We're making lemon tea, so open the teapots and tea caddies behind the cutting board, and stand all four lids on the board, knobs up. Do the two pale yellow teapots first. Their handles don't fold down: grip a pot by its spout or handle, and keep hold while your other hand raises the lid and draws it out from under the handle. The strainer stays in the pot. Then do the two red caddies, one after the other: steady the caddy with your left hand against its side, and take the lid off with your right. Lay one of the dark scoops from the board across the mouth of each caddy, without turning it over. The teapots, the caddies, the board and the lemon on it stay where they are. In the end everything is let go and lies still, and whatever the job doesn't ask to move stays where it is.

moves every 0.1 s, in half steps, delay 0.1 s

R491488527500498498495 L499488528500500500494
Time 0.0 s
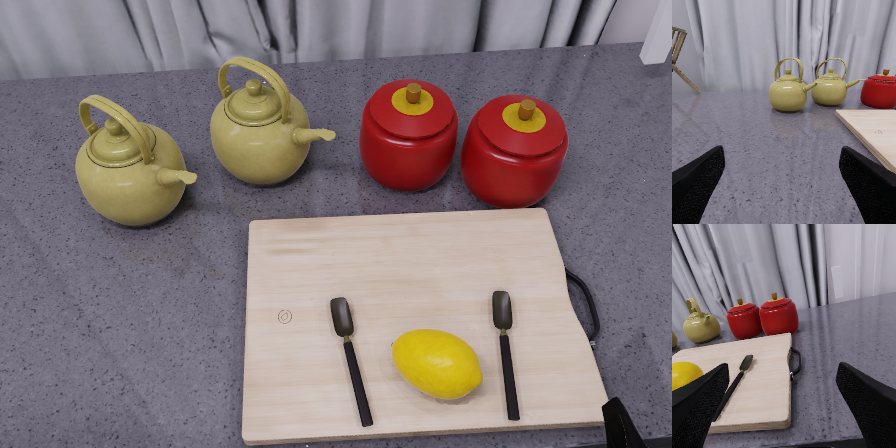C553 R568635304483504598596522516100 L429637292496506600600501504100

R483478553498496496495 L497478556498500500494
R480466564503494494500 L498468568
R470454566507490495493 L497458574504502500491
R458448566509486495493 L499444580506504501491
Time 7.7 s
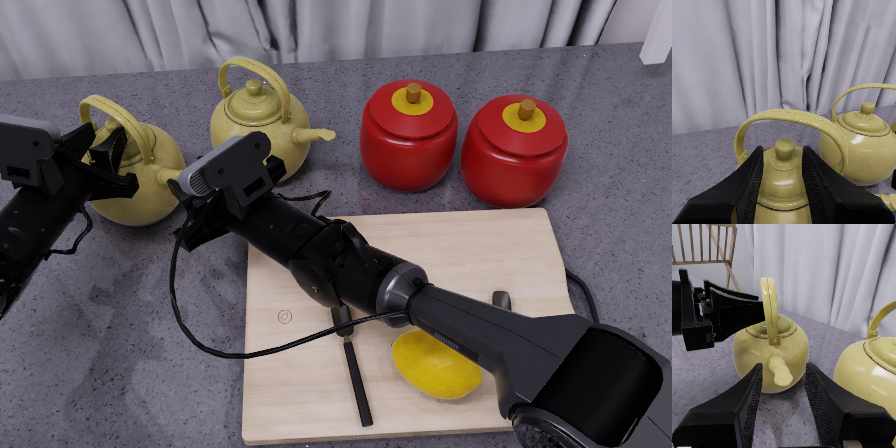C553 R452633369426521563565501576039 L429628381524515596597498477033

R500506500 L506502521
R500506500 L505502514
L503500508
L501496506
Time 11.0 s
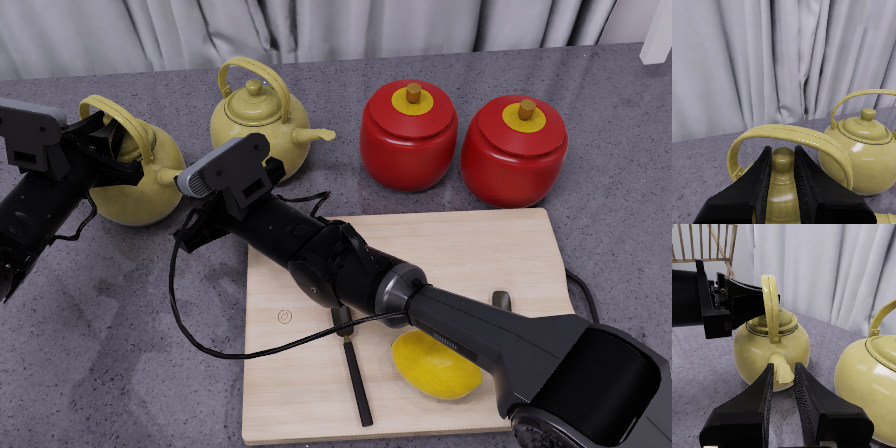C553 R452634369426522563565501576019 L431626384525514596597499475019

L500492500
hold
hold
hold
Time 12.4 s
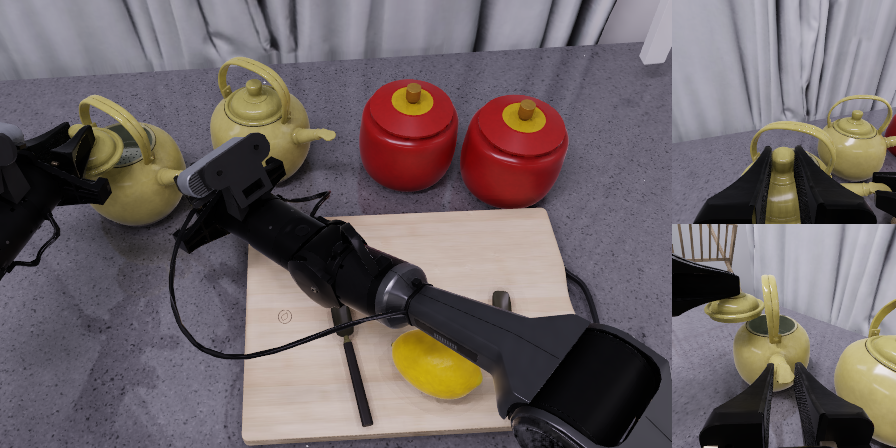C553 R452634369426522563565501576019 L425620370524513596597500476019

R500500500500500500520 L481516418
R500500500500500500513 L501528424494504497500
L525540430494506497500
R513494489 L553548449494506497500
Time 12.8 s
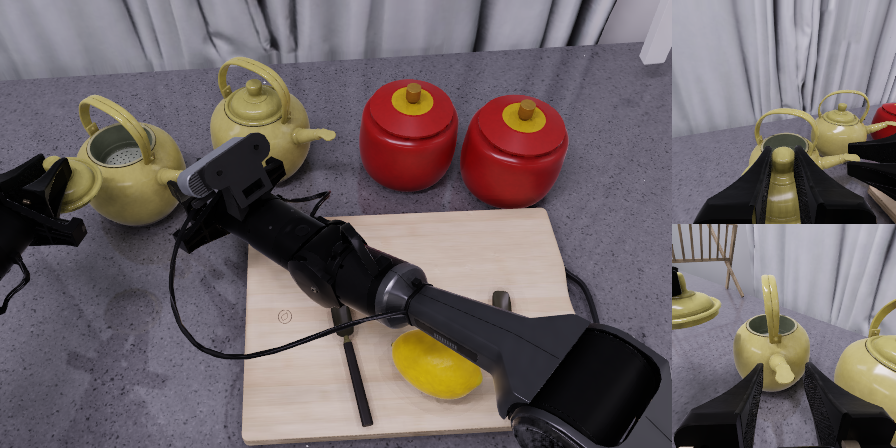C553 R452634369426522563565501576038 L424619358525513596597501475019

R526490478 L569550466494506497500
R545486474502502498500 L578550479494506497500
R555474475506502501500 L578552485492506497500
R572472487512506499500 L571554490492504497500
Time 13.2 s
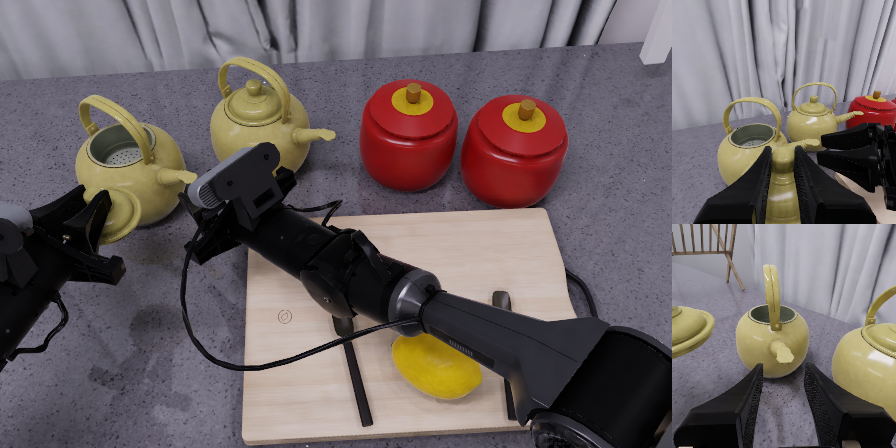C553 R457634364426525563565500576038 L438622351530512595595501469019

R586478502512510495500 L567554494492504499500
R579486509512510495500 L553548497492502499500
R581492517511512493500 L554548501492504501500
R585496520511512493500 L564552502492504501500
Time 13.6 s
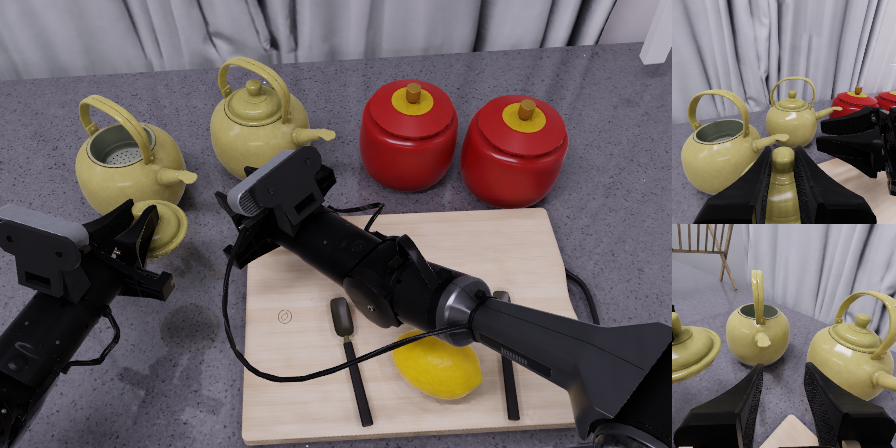C553 R468631364429523566567493574038 L447625349532512594595500467019

R569498518509510495500 L554552503492504501500
R568498520509510495500 L560560504490504503500
R568500522509512493500 L568564504490506503500
R570502525509512491500 L582566506490508503500
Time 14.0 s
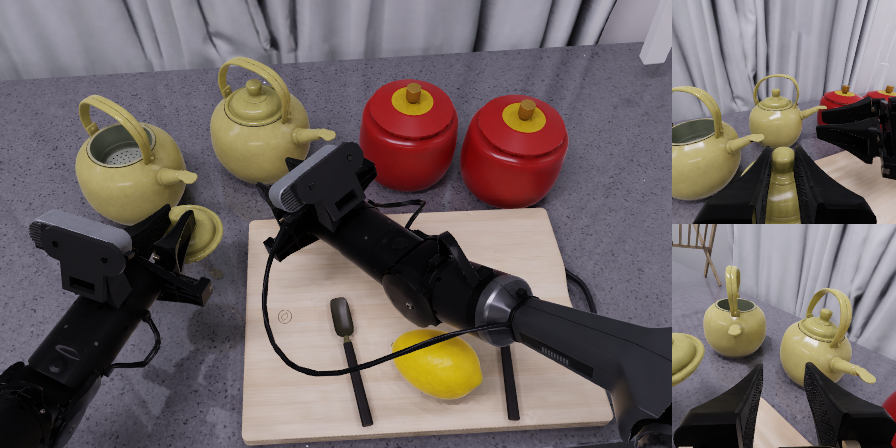C553 R480630366434523572571487569038 L459627349535513593594499465019

R570502527509512491500 L585564510492508503500
R562504526507512493500 L581556513493508505500
R556504523507510495500 L579546519497508506500
R548506523507510495500 L570536521502508504500
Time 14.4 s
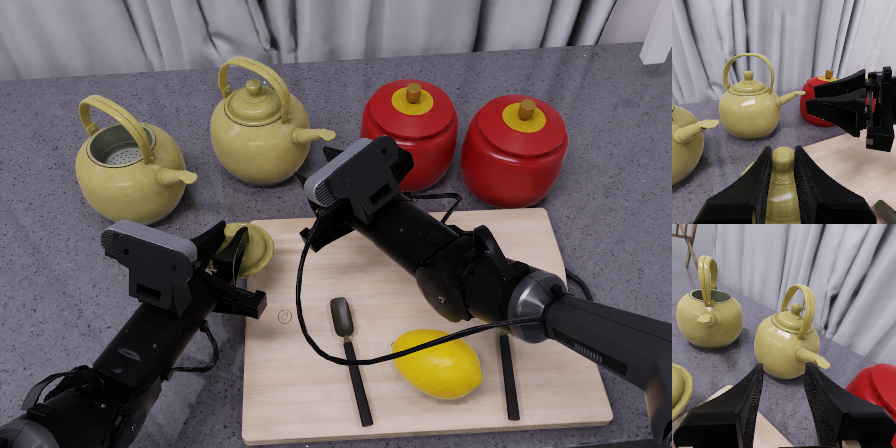C553 R490630370439523576573480565038 L471635350538518591592497462019

R544508522505510494500 L565534518502508504500
R538508524504508496500 L557532515502508504500
R534510523502508496500 L551530513504508504500
R526510519500506498500 L535524509504506504500
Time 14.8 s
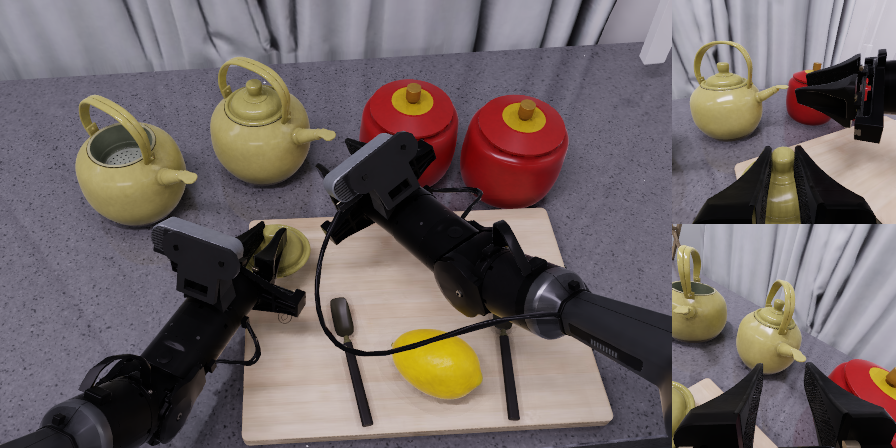C553 R495629372442522579575476562038 L479638352540519590591496460019

R516514518 L527526509504506504500
R508516519 L524528506504504504500
R506516517 L522526506506504505500
R502518518 L518526504506504505500
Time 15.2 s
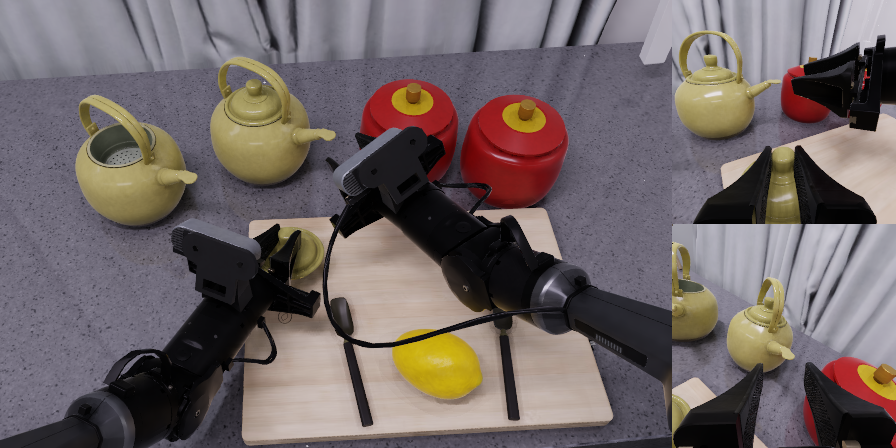C553 R497629374444522580575474561038 L483641353541520589591496459019

R498520518 L514524503506504505500
R498520520498504500500 L512524501506506505500
R499518516 L512526501506506505500
R501516512 L510528499506506505500
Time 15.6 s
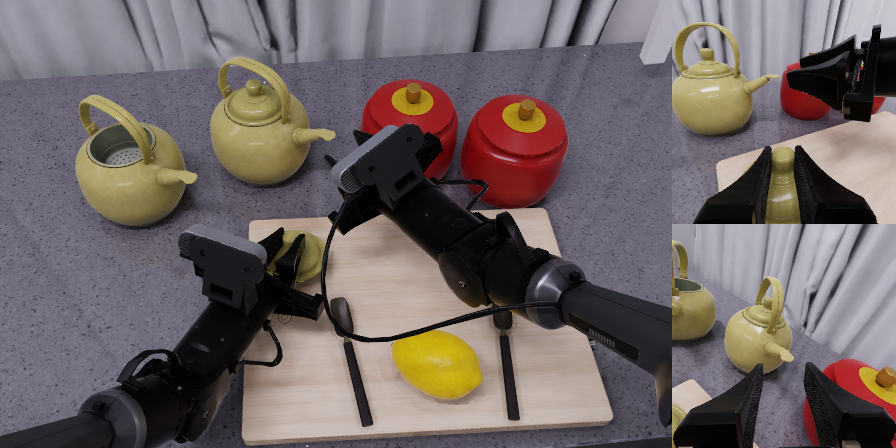C553 R497630376444522580575474560038 L483643354541519589591496459019

R501516508 L510528499503506506500
R501516508 L508522497503506506500
R499518506 L508520497503506506500
R499516506 L508518497503504506500
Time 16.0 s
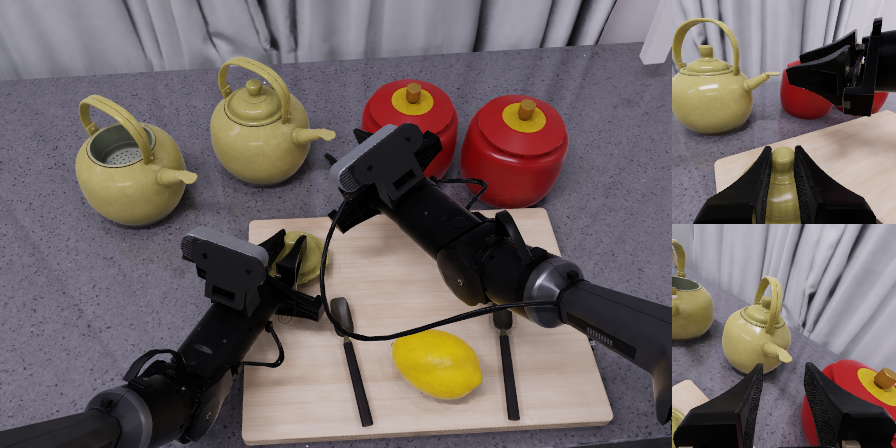C553 R497630376444522580576473560038 L484644354541518590591496459019

R499514506 L509518495503504506500
R500506504 L509518495503506506500
L509514495502506504500
L506510497
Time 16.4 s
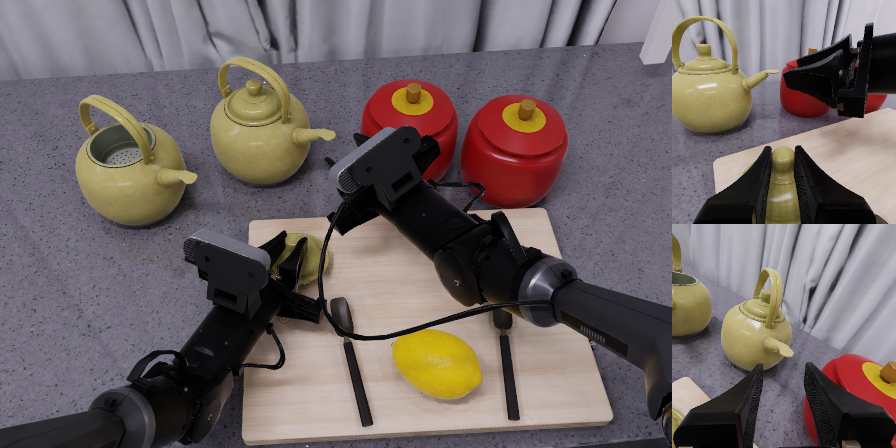C553 R497632377445523580576474560038 L484646354542518589591498458019

L502504498
hold
hold
hold
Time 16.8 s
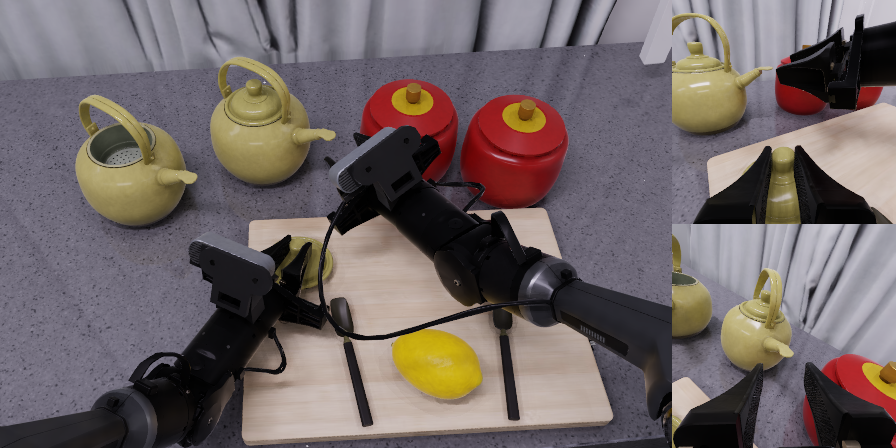C553 R497632377445523580576474560038 L485646353543518588590499457019

L498500502500498500521
L498500500500498500521
L498500500500500500512
hold
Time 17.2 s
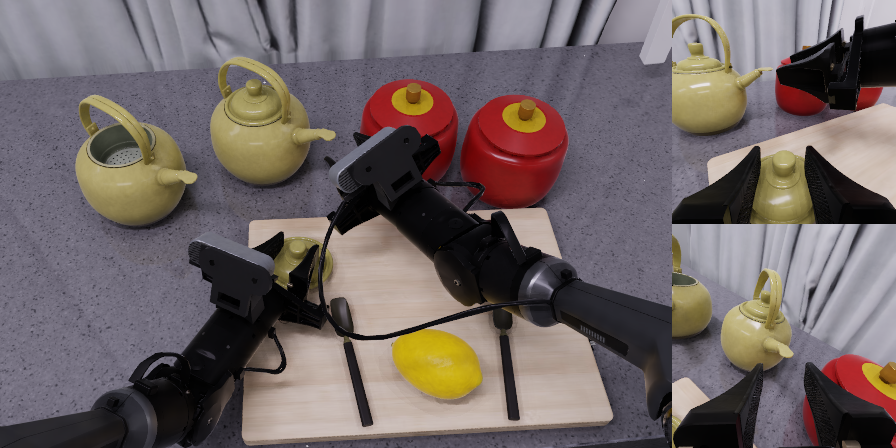C553 R497632377445523580576474560038 L485646353543518589590499457039

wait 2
L498486496
L497470494
L491458493500498500500
L488450497
L468442515500490500500
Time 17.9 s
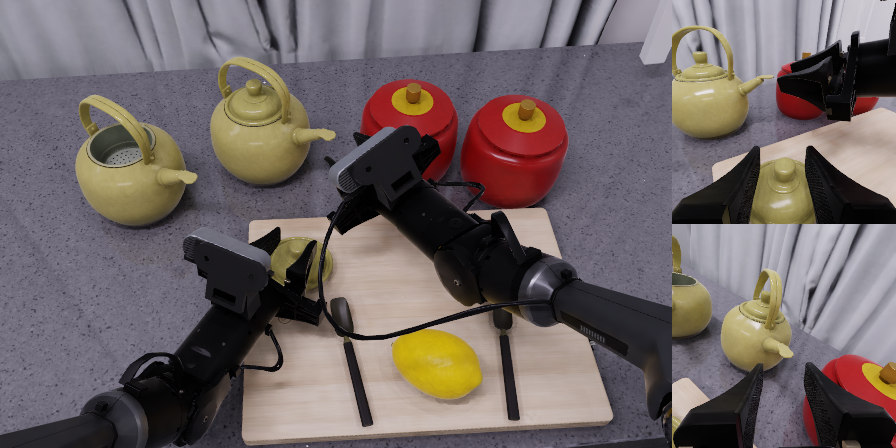C553 R497632377445523580576474560038 L484641352542518589590499457039

L451436536500484500500
L443420557502482498500
L444412567504482498500
L458414568504486498500
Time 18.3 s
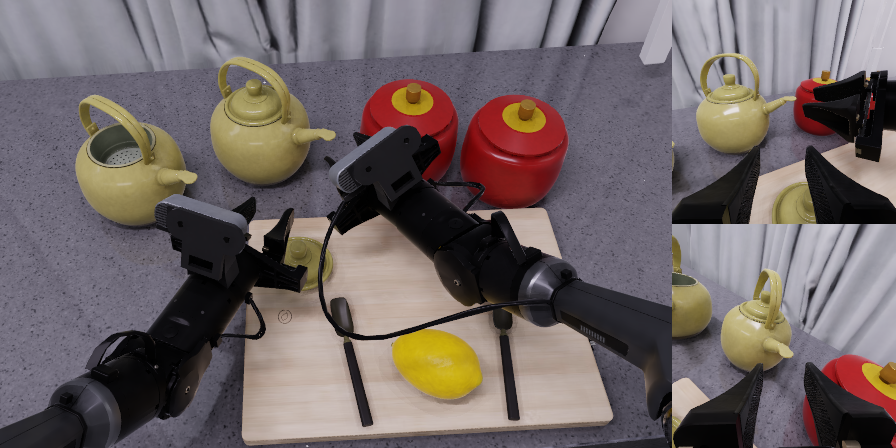C553 R497632377445523580576474560038 L477633359535517592593499464039

L472418564504488498500
L478442562502490500495
L480466566500490500495
L478492564500492500500
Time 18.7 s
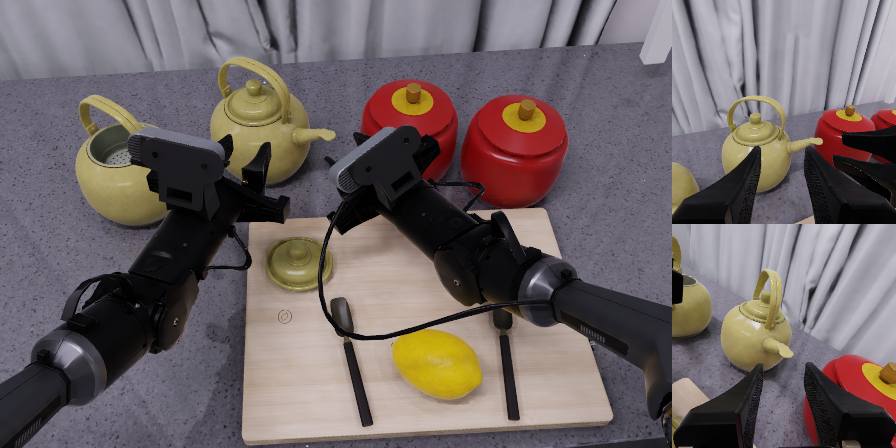C553 R497632377445523580576474560038 L472621370529514595596499471036

L478504560500492500500
L483504553500494500500
L488498545500494500500
L493490530
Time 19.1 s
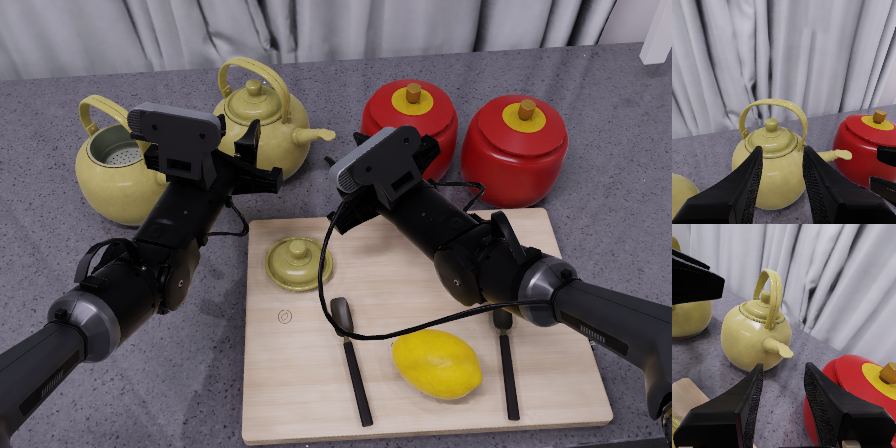C553 R497632377445523580576474560038 L468623379525515596597499475035

L498488524
L498488524
L498488520
L498488518
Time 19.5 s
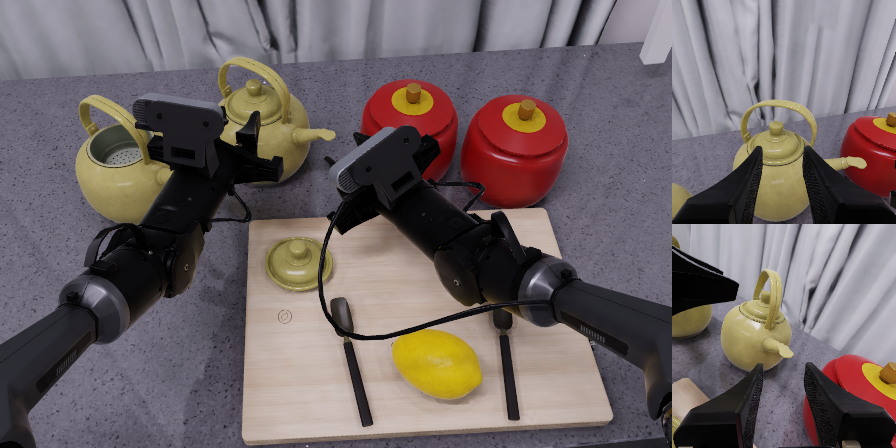C553 R497632377445523580576474560038 L468625384523515596597499477035

L501486516
L503484516
L505482516504500498500
L505484516
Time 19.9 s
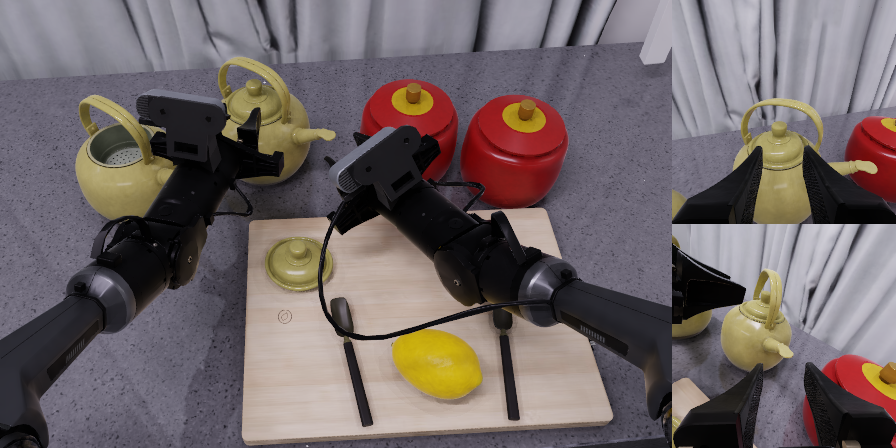C553 R497632377445523580576474560038 L468626387523516596597499477035

L503482512
L501478506
L502472502
L500470500
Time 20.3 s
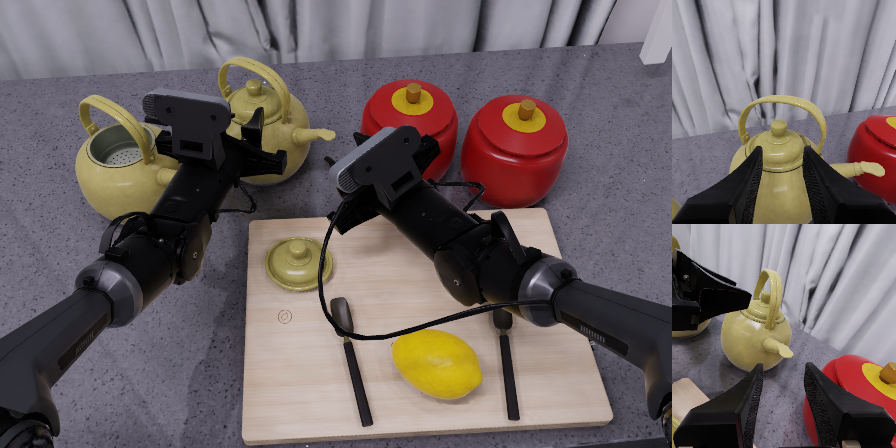C553 R497632377445523580576474560038 L468627388523516596597499477035

L500470500
L500476498
L500482498
L500486498
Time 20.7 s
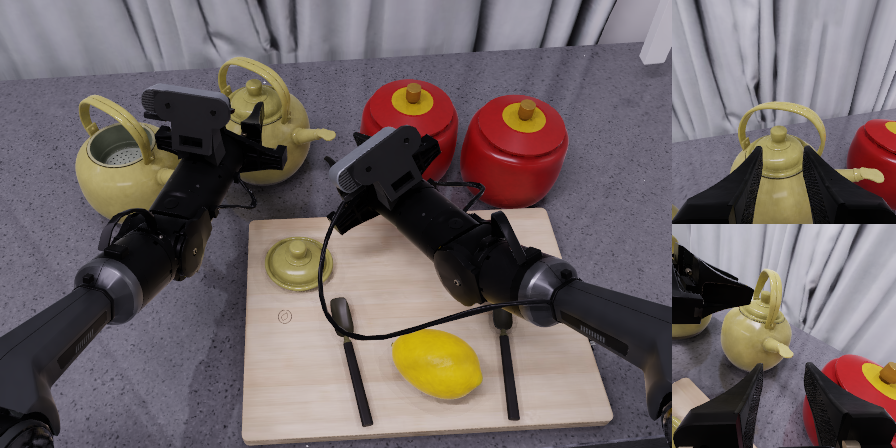C553 R497632377445523580576474560038 L468626389523515596597499477035

L500488498
L500492498
L500496498
hold
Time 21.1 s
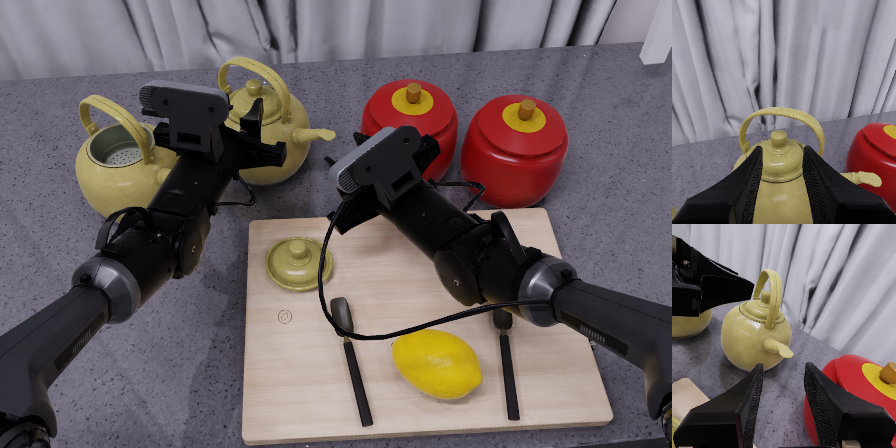C553 R497632377445523580576474560038 L468624389523514596597499477035

hold
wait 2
R495500512 L501506512
R490500525502500502500 L502510524
R485506535 L501514534
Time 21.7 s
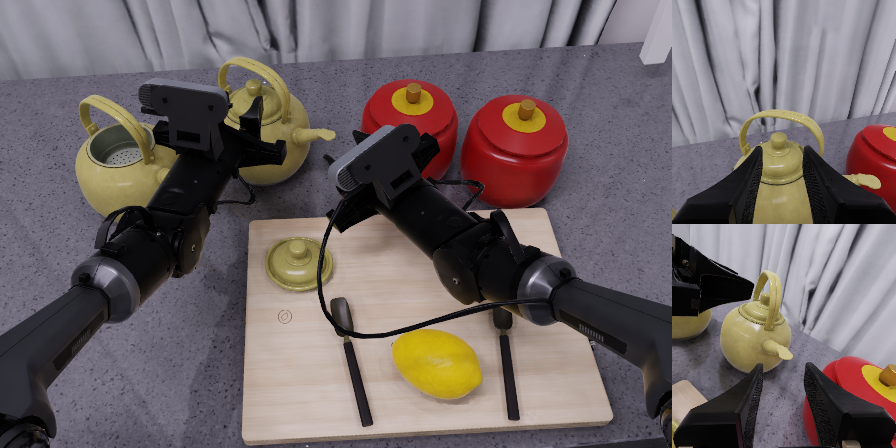C553 R496631378445521580576474559038 L469623390523513596597498477035

R483512537 L500524540
R488512523 L499526528
R488512519 L502524526
R488512517 L502518524
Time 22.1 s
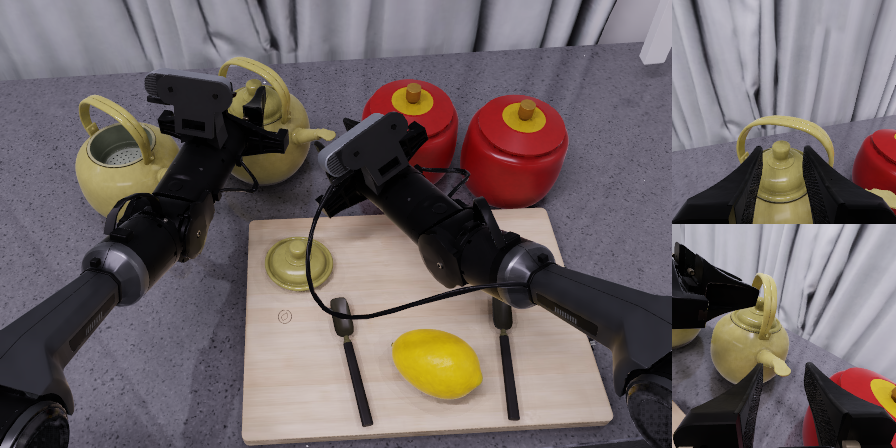C553 R493632384445520581577475559038 L469625395523513596597498477035

R488512517 L502514524
R493510511 L500514518
R495508506 L501512516
R500504500 L502512518
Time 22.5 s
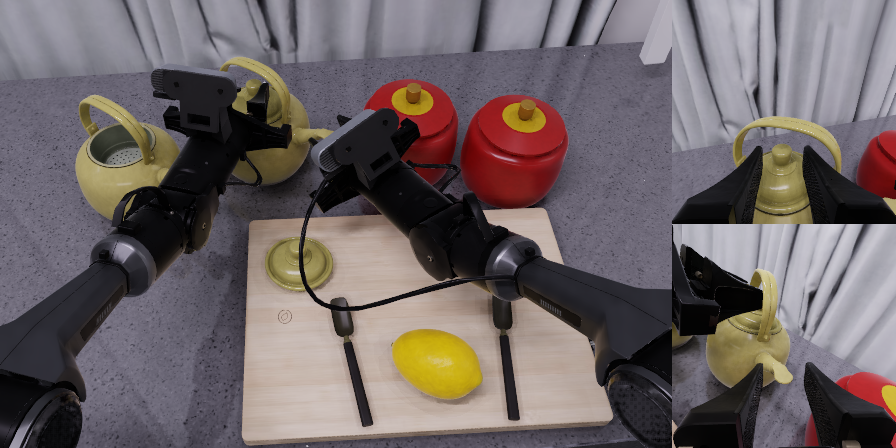C553 R492634386445520581577475559038 L470626398523513596597499477035

L502512520
L502512520
L501510516
L499508510
